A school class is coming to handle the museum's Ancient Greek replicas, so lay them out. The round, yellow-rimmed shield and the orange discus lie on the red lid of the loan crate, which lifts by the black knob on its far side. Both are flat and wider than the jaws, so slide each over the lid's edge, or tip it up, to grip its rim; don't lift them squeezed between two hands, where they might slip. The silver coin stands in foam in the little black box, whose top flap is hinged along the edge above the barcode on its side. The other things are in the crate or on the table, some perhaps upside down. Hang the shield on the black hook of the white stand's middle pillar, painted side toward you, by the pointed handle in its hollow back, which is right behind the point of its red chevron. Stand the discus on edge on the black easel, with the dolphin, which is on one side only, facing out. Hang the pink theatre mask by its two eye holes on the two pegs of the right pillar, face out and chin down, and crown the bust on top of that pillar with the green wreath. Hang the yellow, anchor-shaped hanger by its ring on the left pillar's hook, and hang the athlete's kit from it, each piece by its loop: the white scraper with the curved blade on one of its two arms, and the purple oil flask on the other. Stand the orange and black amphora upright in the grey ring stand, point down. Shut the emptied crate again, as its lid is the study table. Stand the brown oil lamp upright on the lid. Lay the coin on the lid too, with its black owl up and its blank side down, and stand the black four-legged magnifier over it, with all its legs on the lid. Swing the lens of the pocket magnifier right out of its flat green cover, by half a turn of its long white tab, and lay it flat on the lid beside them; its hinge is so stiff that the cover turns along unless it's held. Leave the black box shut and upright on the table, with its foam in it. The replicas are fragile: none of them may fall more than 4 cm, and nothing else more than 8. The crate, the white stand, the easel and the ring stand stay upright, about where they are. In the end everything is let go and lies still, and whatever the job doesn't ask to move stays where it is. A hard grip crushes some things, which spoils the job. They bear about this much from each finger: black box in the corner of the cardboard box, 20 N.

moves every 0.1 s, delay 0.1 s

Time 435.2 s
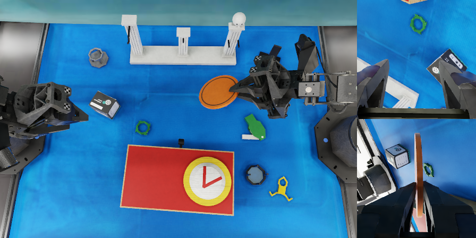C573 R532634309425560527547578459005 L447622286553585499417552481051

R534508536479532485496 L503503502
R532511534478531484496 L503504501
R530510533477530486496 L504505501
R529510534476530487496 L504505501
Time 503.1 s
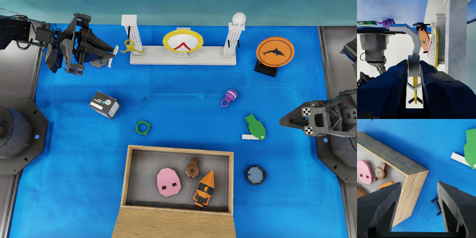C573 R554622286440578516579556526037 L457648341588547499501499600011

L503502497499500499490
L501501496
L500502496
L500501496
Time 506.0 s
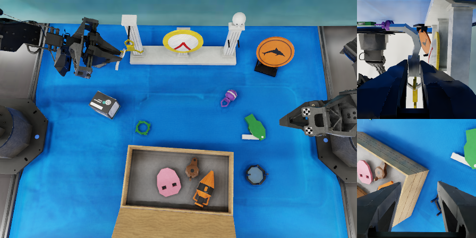C573 R554622286440578516579556526037 L460652341589546498501501600011

L500499503
L500499502
L501499502
L501499502
L500499503
L500499502
L501499502
L501499502
L500499502
L501499502
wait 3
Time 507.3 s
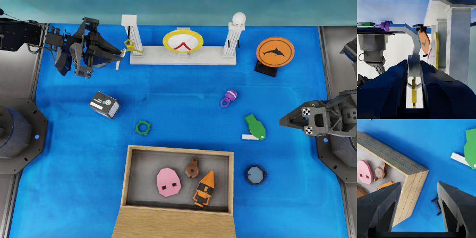C573 R554622286440578516579556526037 L460652341589546499501500600011

hold
L500500500500500500515
L500500500500500500515
L500500500500500500512
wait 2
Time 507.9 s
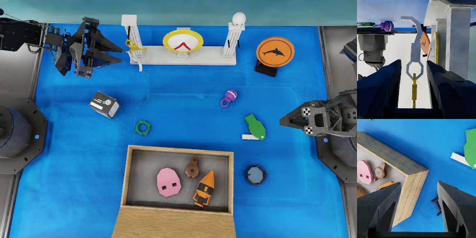C573 R554622286440578516579556526037 L460652341589546499501500600025

hold
hold
hold
hold
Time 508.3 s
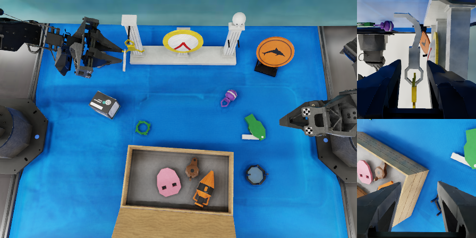C573 R554622286440578516579556526037 L460652341589546499501500600025

hold
hold
hold
hold
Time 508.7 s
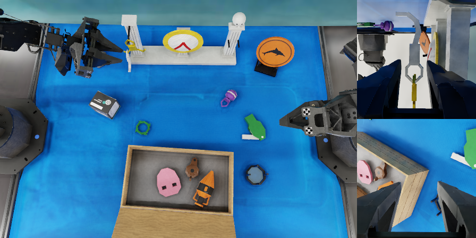C573 R554622286440578516579556526037 L460652341589546499501500600025

hold
hold
hold
hold
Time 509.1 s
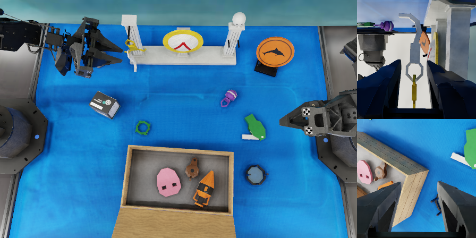C573 R554622286440578516579556526037 L460652341589546499501500600025

hold
hold
hold
hold
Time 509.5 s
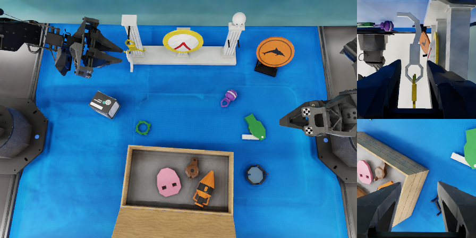C573 R554622286440578516579556526037 L460652341589546499501500600025

hold
hold
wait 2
R492508511498509495513 L488494499
R484516520496518490513 L475489498
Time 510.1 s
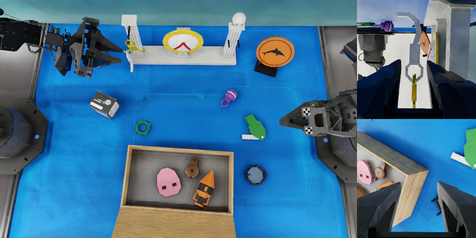C573 R554623286441579516580555525039 L460652341589546498502500600025

R478524531495527486507 L469484496501501501500
R477527535495531484500 L469485491503503502500
R477529536495532483500 L481485476511513505500
R477530536495532483500 L490486464518522508500
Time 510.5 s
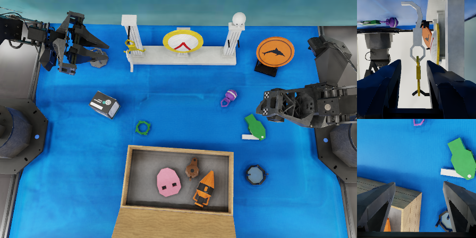C573 R547633295464590525592539494049 L452646340588547497506494600025

R477530536495532483500 L495485459523526509500
R478529536494532483500 L497486460525528509500
R479530536494532483500 L497485464527527508500
R479531536494532483500 L498484468529528508500
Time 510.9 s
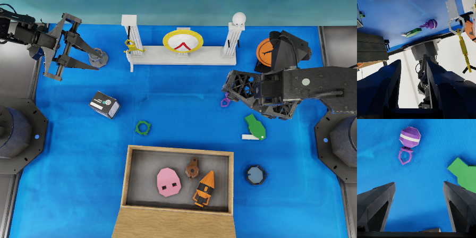C573 R539645307496596527589516456049 L450640327580558487537469588025

R489535529496523488500 L499484470529528507500
R500538522498515493500 L499484472529528505500
R502521511499507498500 L499484472529528504500
R500503505500503501500 L499485472529528503500
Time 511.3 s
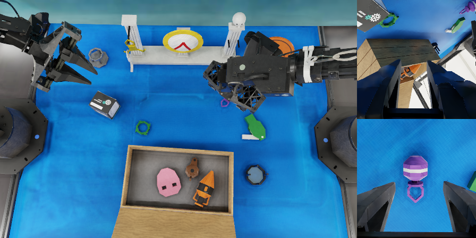C573 R536660315517596520576500435049 L449634315570569482566448555025

R500494503 L499485472529528502500
R500493502 L500485472528529501500
R500493502 L500484473528529500500
R500493502 L501484473528530499500
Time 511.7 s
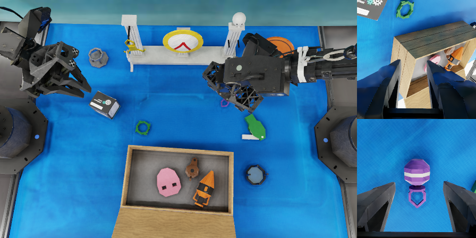C573 R536661316518596520576500435049 L448629304562577484579439509025

R500493502 L501483473527530498500
R500494502 L502483473527530497500
R500494502 L502483474525529495500
R501495502 L502484475523528495500
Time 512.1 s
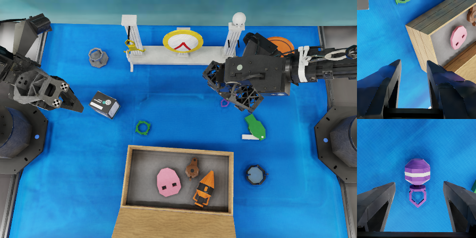C573 R536660316517596520575500434049 L447624293558580487572442461025

R501497502 L502492486515517497500
L502500497507507499500
L503502504
L503501504
